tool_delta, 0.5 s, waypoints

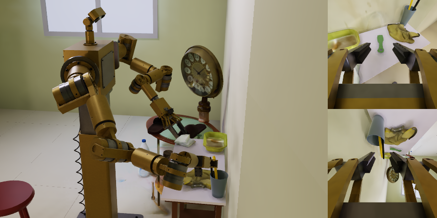R 176 706 1283, 34 49 80, -94 11 33, 39. L 90 759 1695, 58 66 -48, -61 -4 -79, 60. Camera 899, 0 34 94, 100 0 0

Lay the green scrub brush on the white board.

done
